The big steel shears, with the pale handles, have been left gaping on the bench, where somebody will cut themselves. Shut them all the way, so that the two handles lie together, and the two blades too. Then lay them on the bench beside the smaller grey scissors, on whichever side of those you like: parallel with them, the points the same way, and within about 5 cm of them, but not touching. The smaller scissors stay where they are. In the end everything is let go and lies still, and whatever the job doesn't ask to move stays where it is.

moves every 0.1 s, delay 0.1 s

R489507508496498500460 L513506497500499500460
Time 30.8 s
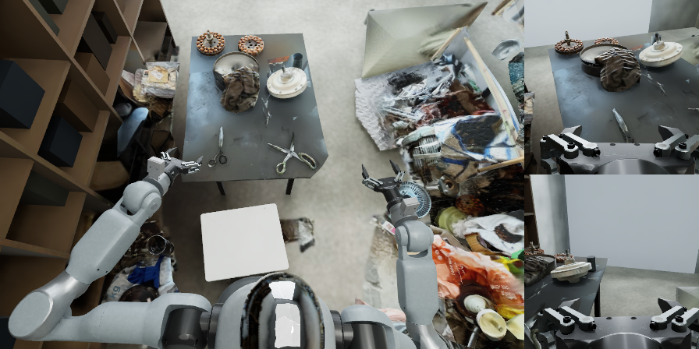C567 R598744372480524595598501520102e619757216 L438745380530554579593503463101e370699246

R478515515492496500460 L527511495499499499460
R472516519491494500460e526480529 L537517490498500500460
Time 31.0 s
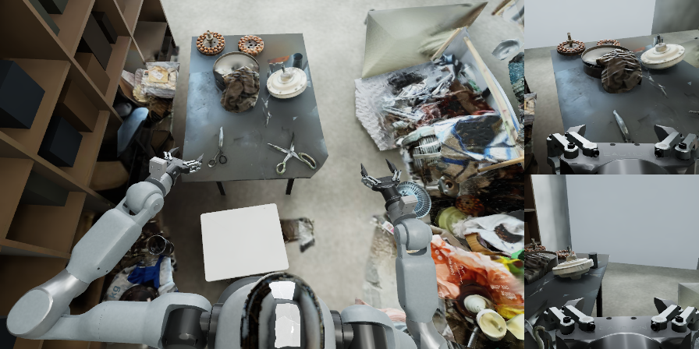C567 R595747373478528594598502522083e620756219 L440746380529553580594503465082e370695248

R484509513495496500460e526475516 L522511494499500501460
R486511512494496498460 L523512492498501500460
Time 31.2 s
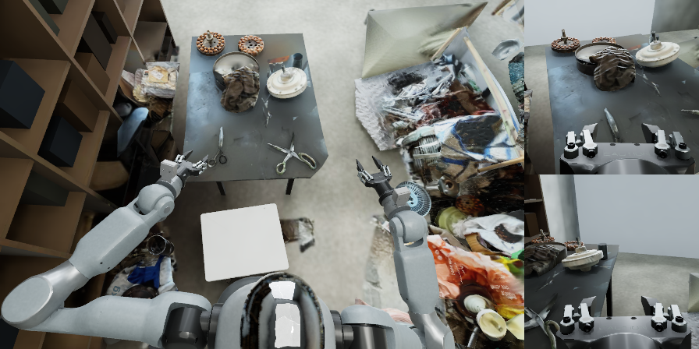C567 R590749377475533591597504525055e625753224 L447748378528554579594503465055e371687253

R478518515491495499460 L527513494498499499472
R473517519490494500466e517481538 L536515492498500500487
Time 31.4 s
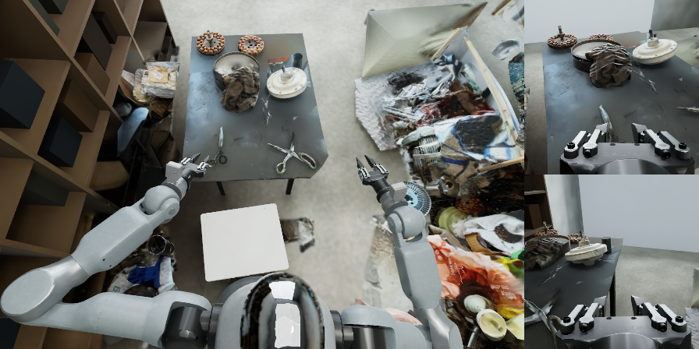C567 R587752379472538588596504528027e628750228 L451751378528555579594501466029e372682257

R485510513494497500479e518476523 L523509494
R489510512494497498494 L522510494499500500500
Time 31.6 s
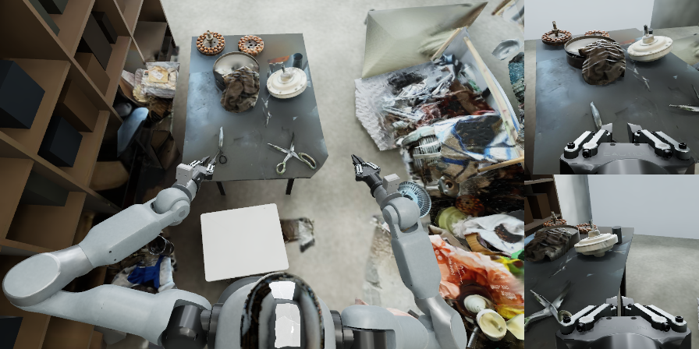C567 R582755382469543585595507531003e631747235 L457753376528555578594501466021e375676264

R480516514490495499500 L528512495
R477517517489494500500e519461541 L537515492498500500500
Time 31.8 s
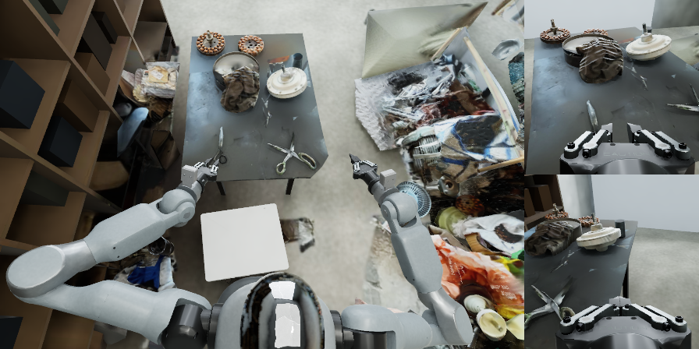C567 R578758384467548581594508534000e634742240 L461755376527555579595501467021e377673269

R490509512494496499500 L523509495
R491510511494497498500 L522508496499500499500
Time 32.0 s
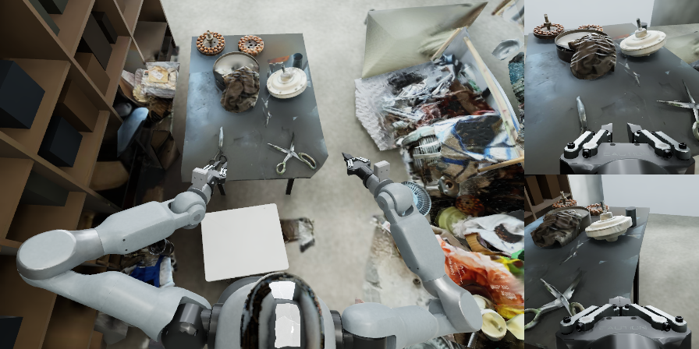C567 R574760387463553577592511537000e637735247 L467758375527557578595500468021e381670277

R483514512491495499500e507469534 L527513496499498499500
R481516515490494499500 L535516493498499499500
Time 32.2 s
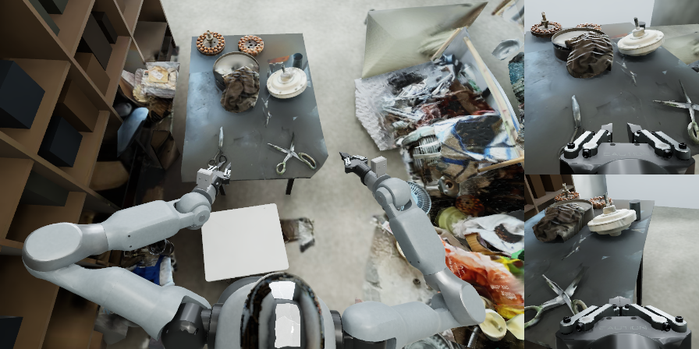C567 R572762388462555574592512538000e638733250 L470759375526556578595499469021e383669280

R493508511494497499500 L523509495
R492508509493497499500e501473526 L522509496
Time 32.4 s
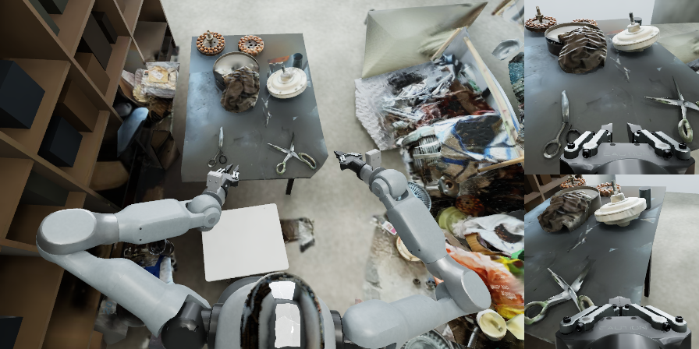C567 R568766391459561568590515541000e639725259 L478763373526557578595498470021e389668289

R486513510490495499500e499464534 L527513497499498500500
R486513514490494499500 L535517495498498499500
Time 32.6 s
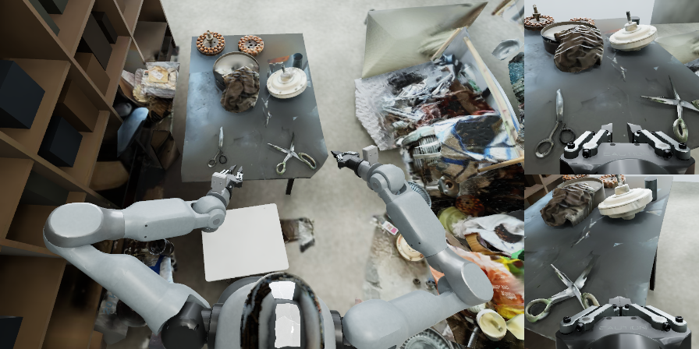C567 R565768392457566562589517543000e639720265 L482765373525558578596498471021e393669294

R493507510495496499500 L521508498
R495508508494497499500 L520510499499499499500
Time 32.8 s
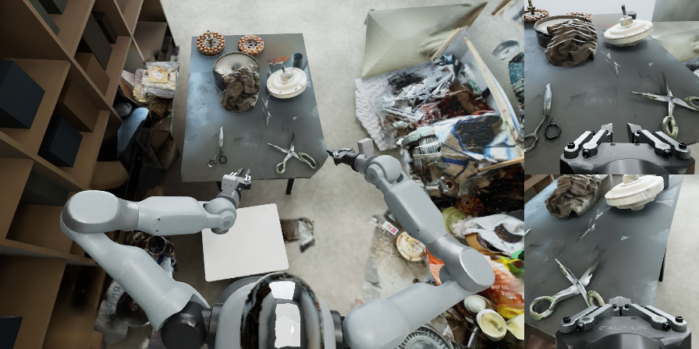C567 R562770394455569556587520545000e637713272 L488768372525558577596497472021e399669301

R490512507490495500500e489465532 L526514500498498499500
R487512511489494499500e482459540 L534517497497499499500
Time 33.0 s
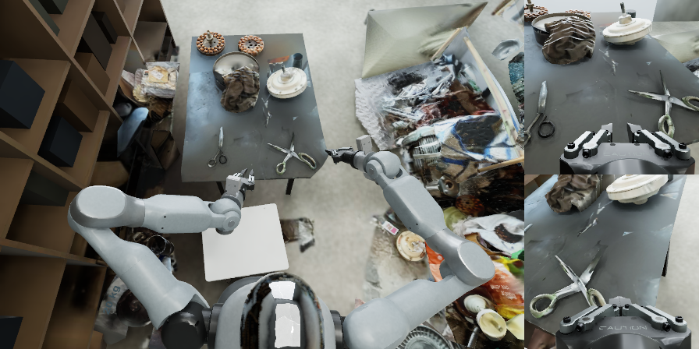C567 R559773395453572551585523547000e636709276 L492770371524559577596496473021e403671305

R498506510495497498500 L520509500
R499506508495497498500 L520510501499498499500
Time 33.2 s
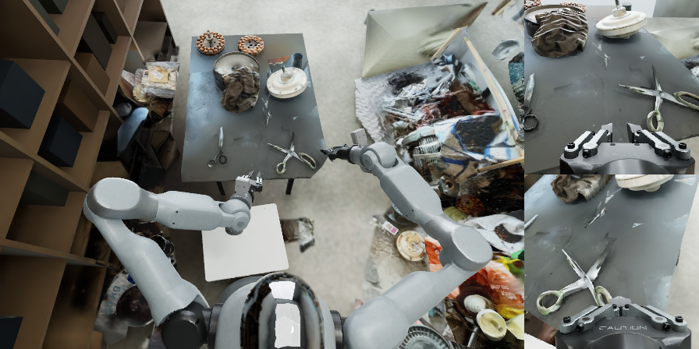C567 R557775396451575544584526548000e633703283 L497773371524560576596495474021e408672310

R494511505491495499500 L525515503498497499500
R491510508490495499500e472468535 L531518501498498499500
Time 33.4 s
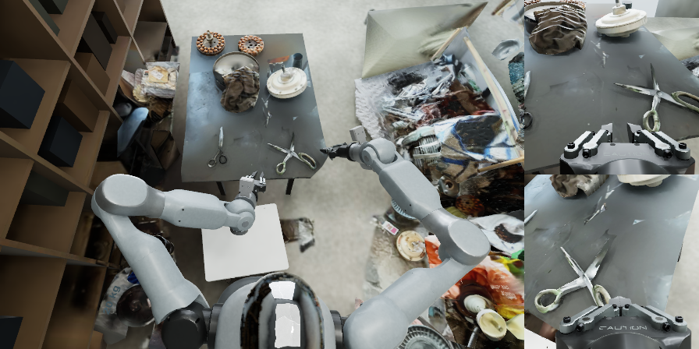C567 R556777397450577539582528550000e630698288 L502776371523561576597494476021e413675314

R499506508494497499500 L518510503
R503505506495498498500 L513510504498498499500
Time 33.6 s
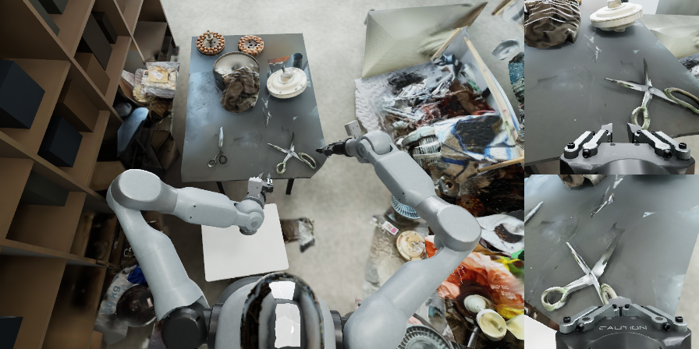C567 R553778397449579532580531551000e626693293 L507778371522562576597493477021e418677318

R501506503495498499500 L511511507498497499500
R498505503496497499500 L512510508498497499500
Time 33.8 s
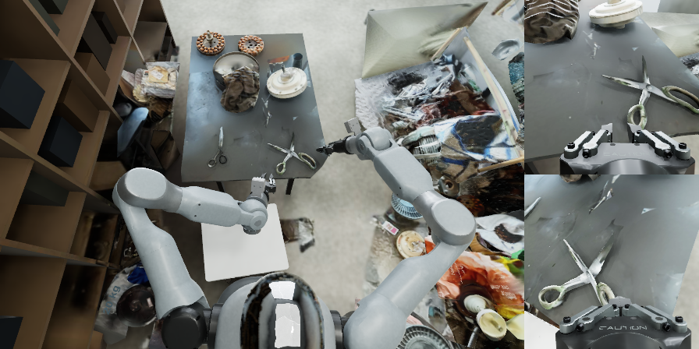C567 R553779399449581528579533551000e622690297 L510781372521563575597492479021e421679320

R501505503496498499500e483487514 L509508506498498499500
R501504502496499499500e483486513 L507506505499498499500
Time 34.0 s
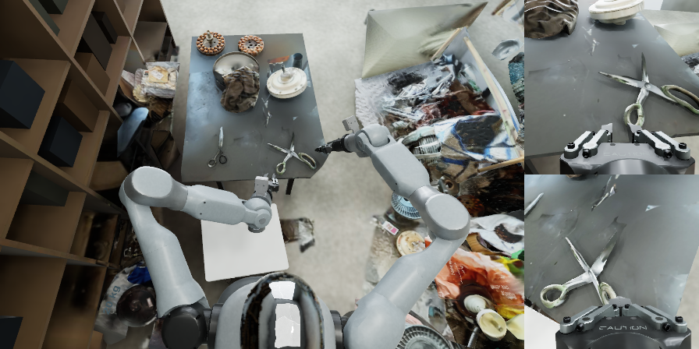C567 R552780399448582525578534552000e619689300 L511783373521564574598491480021e423681321

R501501503498499499500 L506506503
R501501503498499500500 L506505503499499499500e502510503
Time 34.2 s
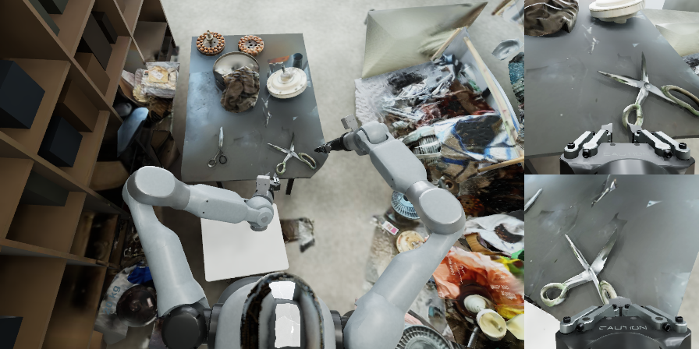C567 R552781399448583522578535552000e615686303 L513784374520564574598491482021e425683322

R499502502498499500500 L505505504e501510502
R499504501498499499500e484487511 L505505504499499499500
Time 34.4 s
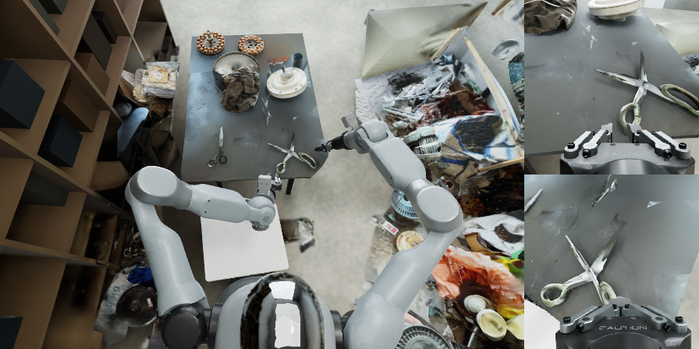C567 R552781400448583521578536552000e614685304 L514786375520565574598490482021e426684323

R500505499497499499500e482485511 L505504503
R503501501 L503502501
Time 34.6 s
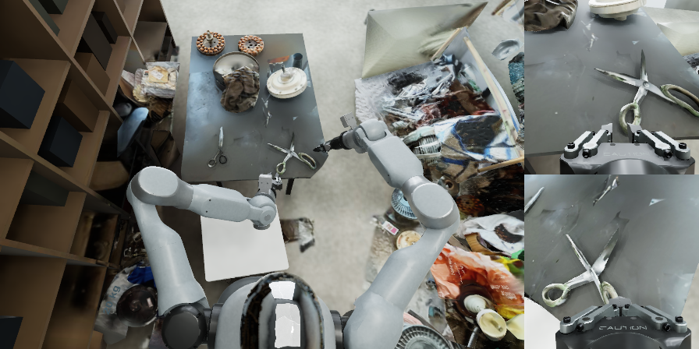C567 R551782399448583518577537552000e611684306 L515786375520565574598489483021e426685323

R503499502
hold
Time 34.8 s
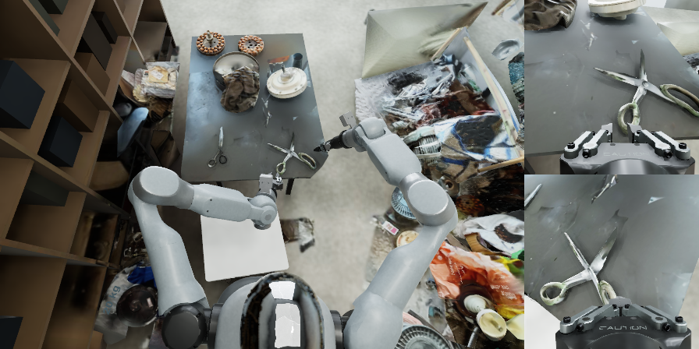C567 R552782400448584518577537552000e609682307 L515787376520565574598489483021e427686323

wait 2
L503506508500499500500
L504511513
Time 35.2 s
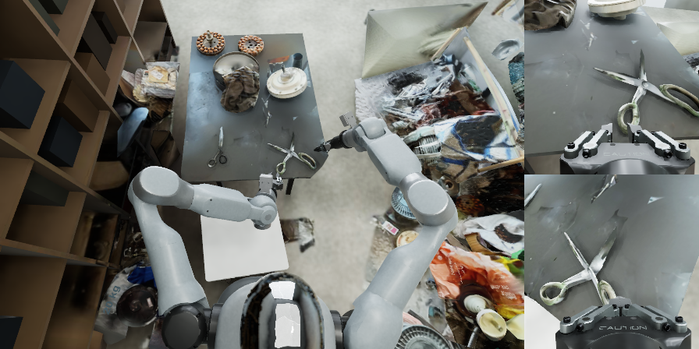C567 R552782400448584518577537552000e609682307 L516787376520565574598489483021e427686324

L504512514
L502509511
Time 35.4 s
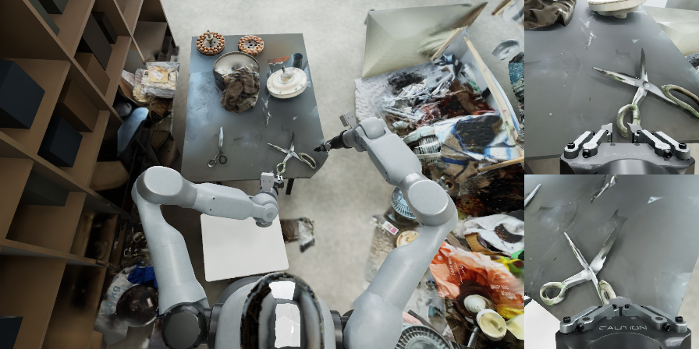C567 R552782400448584518577537552000e609682307 L517790379519565574598489484021e428688324

L502508509
L502507507
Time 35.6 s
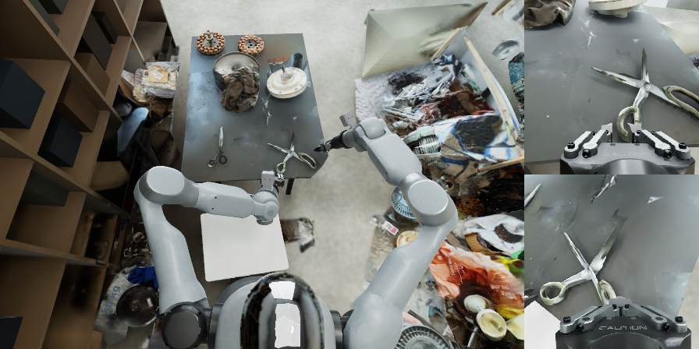C567 R552782400448584518577537552000e609682307 L517791380519565574598489484021e429689325

L501506506
L501505506
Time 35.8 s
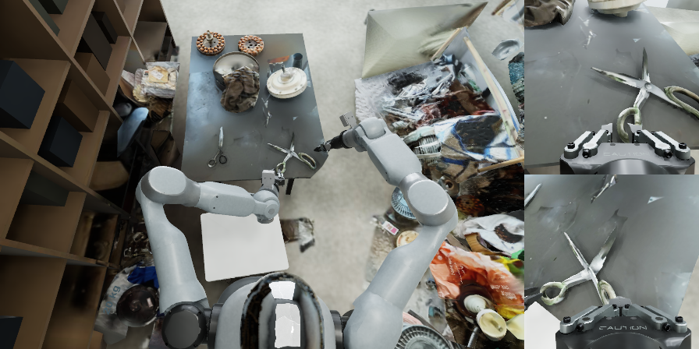C567 R552782400448584518577537552000e609682307 L517792382519565574598489484021e430690325

L501504505
L501505504
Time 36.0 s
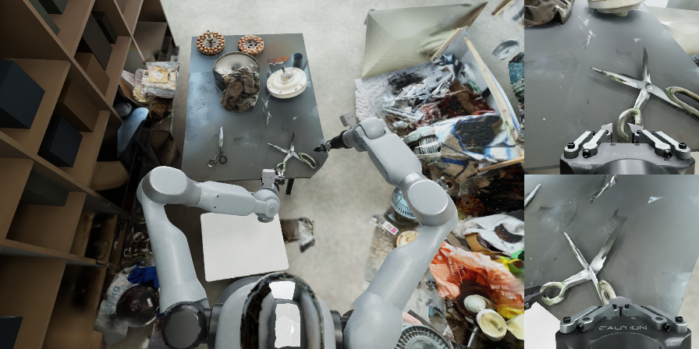C567 R552782400448584518577537552000e609682307 L518793383519565574598489484021e430691325

L501506504
L500504503499499500479
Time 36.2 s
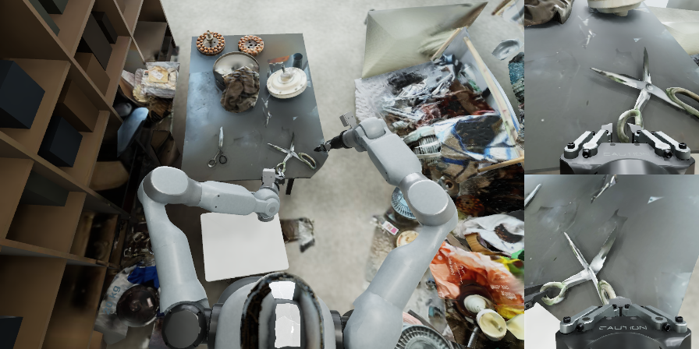C567 R552782400448584518577537552000e609682307 L518794384519565574598489484021e431691325

L500501501500499501479
L500500500500500501488
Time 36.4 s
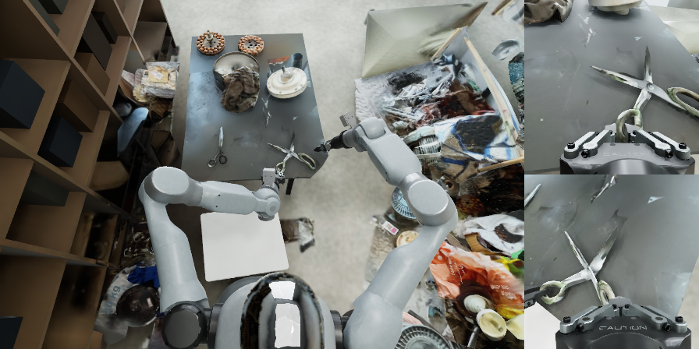C567 R552782400448584518577537552000e609682307 L518795384519565573598489484013e431692326

L500500500500500500489
L499501500500501500489
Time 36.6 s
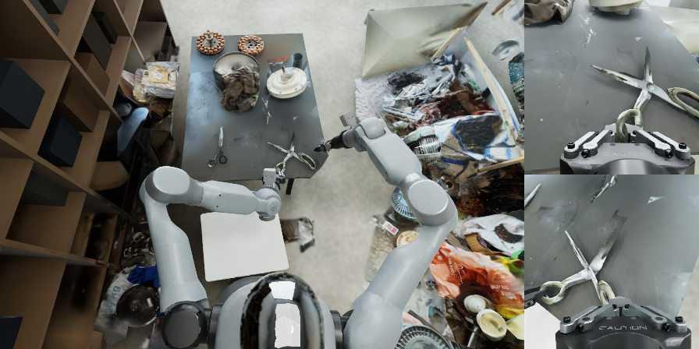C567 R552782400448584518577537552000e609682307 L518795385518565574598489485013e432692326

hold
hold
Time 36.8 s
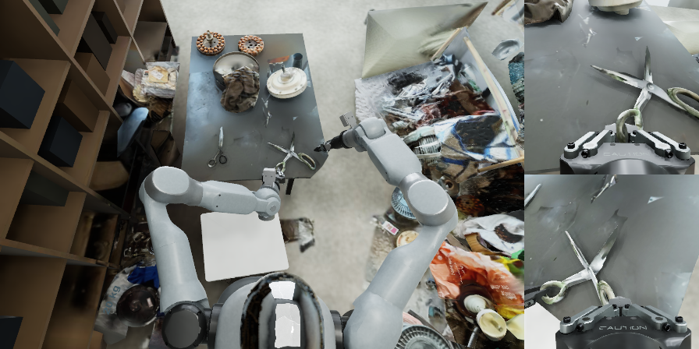C567 R552782400448584518577537552000e609682307 L518795385519565574598489485013e431692326

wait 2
R495514502 L500497500494500498490
R489528503 L500493501487500495490
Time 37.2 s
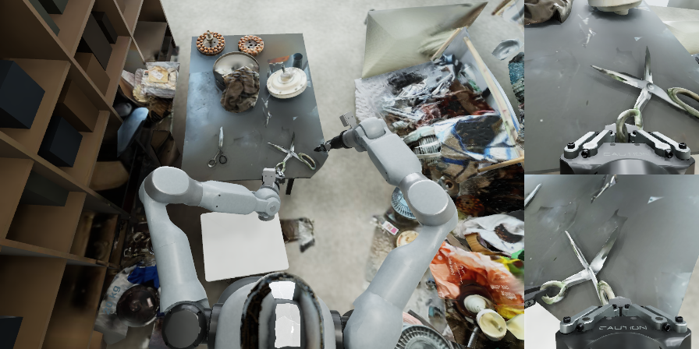C567 R552783400448584518577537552000e609683307 L518795384519566572598489484013e430692325

R491524501 L500493502491499496490
R495518500e488502508 L501495503497499498490
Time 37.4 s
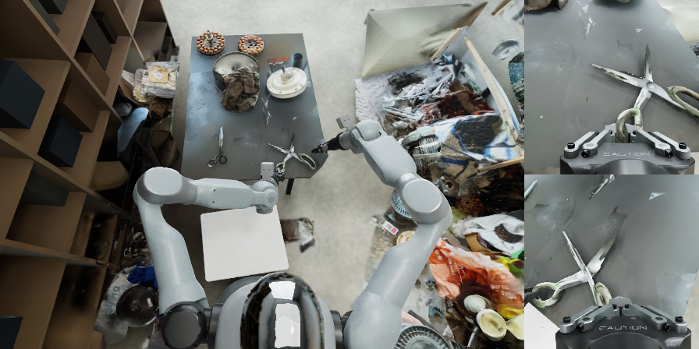C567 R549788400449584517577537552000e607685309 L518794384521572566598485486013e427690324

R498517504e487501508 L503498501498500498490
R496515489499498499500 L503497502
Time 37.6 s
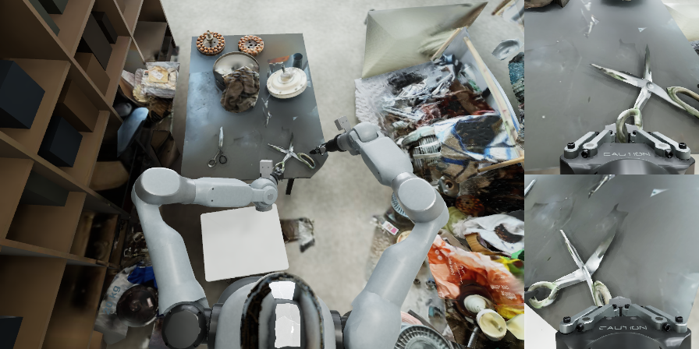C567 R548791401448583518577537552000e605686310 L517794384521573565598483486013e426690324

R492506478497498500500 L502497502
R485501471496497500500 L502498502
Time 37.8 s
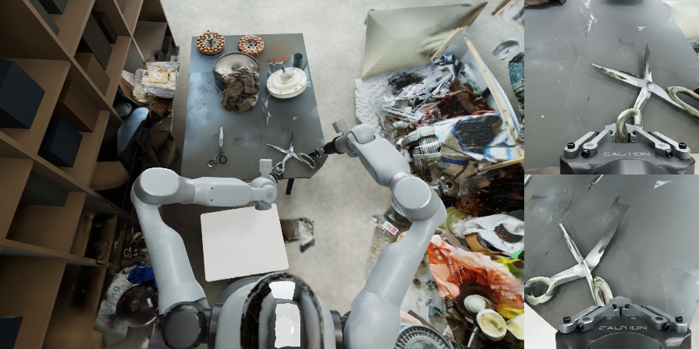C567 R547794398448584516577537552000e604685310 L517794384522574564598483486013e426690324

R478499470495497500500e496483499 L502498502
R478499473495497501500e491482502 L502498501
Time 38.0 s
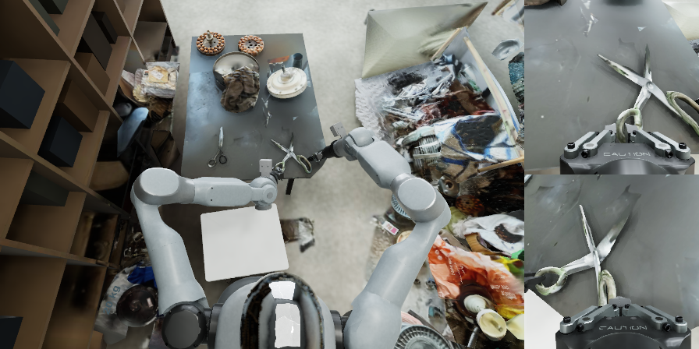C567 R544794392448584513576539552000e605683310 L518793385522573564598483487013e426690324

R479500481496496500500
R481501488497497500500
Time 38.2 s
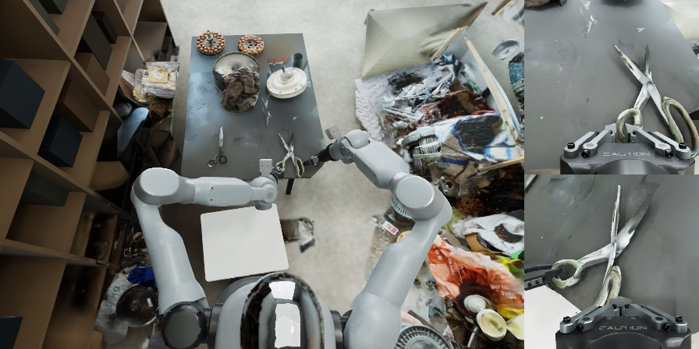C567 R540793388447585509575541552000e603680310 L518793385522573564597482487013e426690324

R482500491497498500500
R485500493e482489507
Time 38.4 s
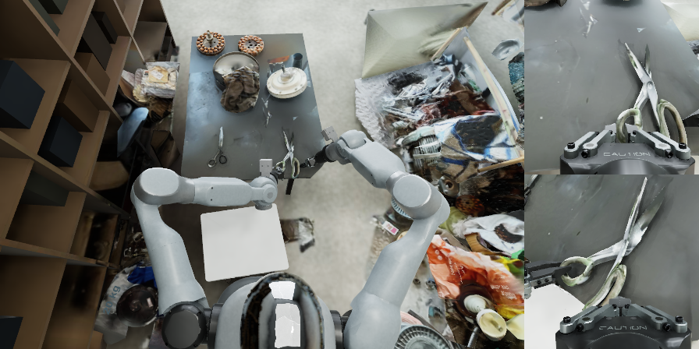C567 R537794385447585506574542553000e601679311 L518793385522573564597482487013e426690324

R487499495498499500500e480487507
R491500497
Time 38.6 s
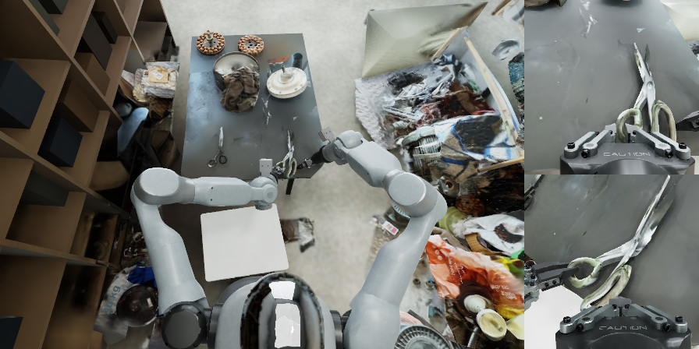C567 R533794384447585505573543552000e599677312 L518793385522573564597482487013e426690324

R494500499499499500500
R494500500
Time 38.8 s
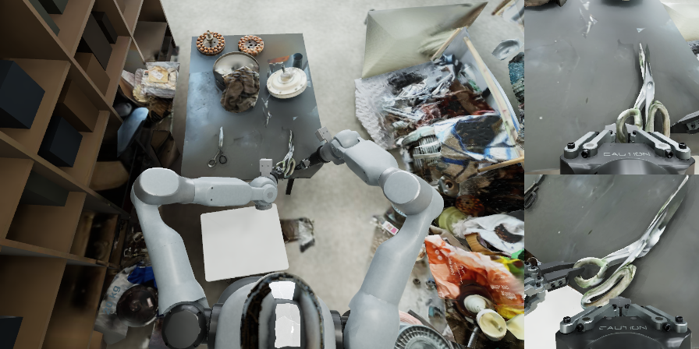C567 R532793383447585503573544553000e596676313 L518793385522573564597482487013e426690324

R492500500499499500500e482493506
R491500499e479493507
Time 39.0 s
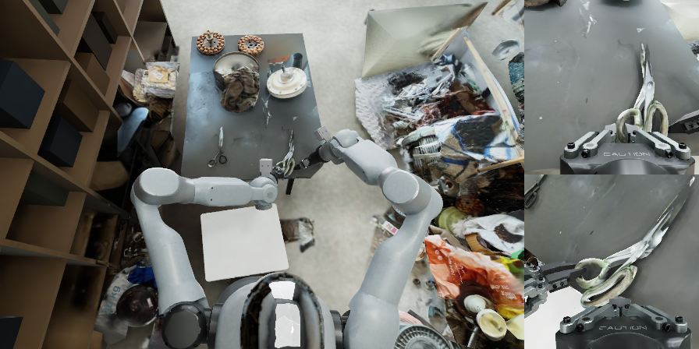C567 R531793383447585503573544553000e596676313 L518793385522573564597482487013e426690324

R496500501499499499500
R497499501
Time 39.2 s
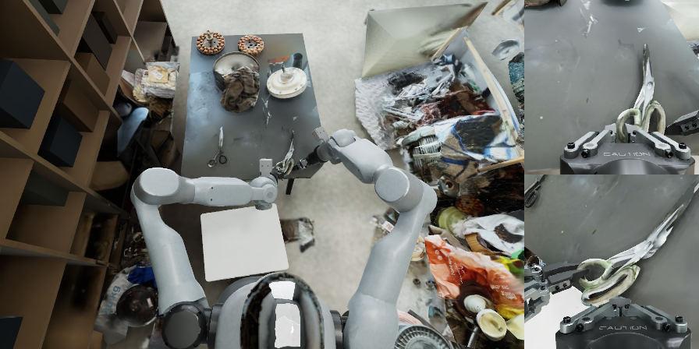C567 R530794382447585501573544552000e591674315 L518793385522573564597482487013e426690324

R497499502
R497499501
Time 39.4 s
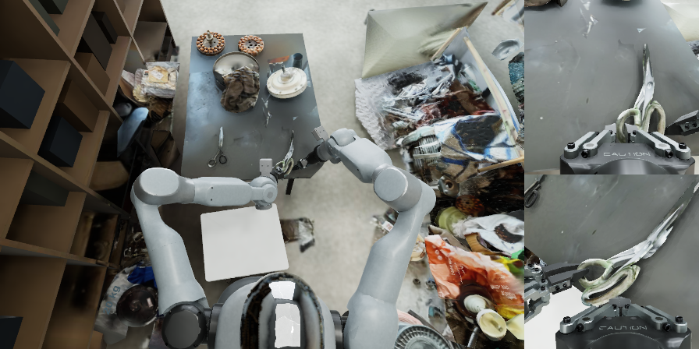C567 R530794383448585501573544552000e590674315 L518793385522573564597482487013e426690324

R497499501
R497499501
R497499501
R498499501
R498499500
R508488500 L501500500
R518477499 L501499500
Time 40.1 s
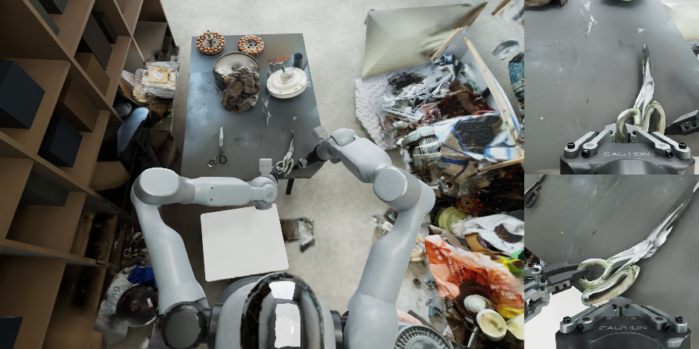C567 R529794383447585501573544552000e590674315 L518793385522573564598482487012e426690324

R523472500 L500498500
R528476499506504499500 L482489504499498498490
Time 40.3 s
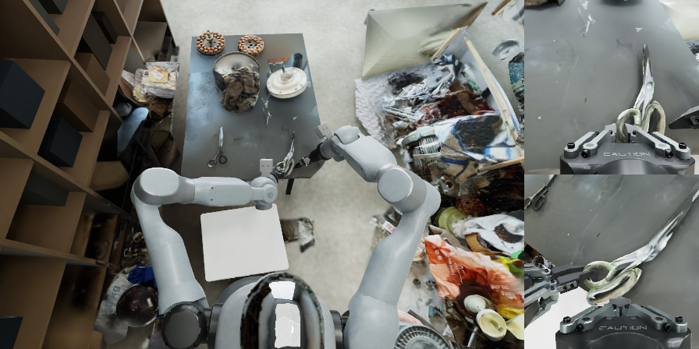C567 R532787383446584501572545553000e593670313 L519793384523573564597482486013e425690323

R530479497511507499500e524465473 L465479508499495496490
R530479492511507500540e525466470 L456483511499493495490
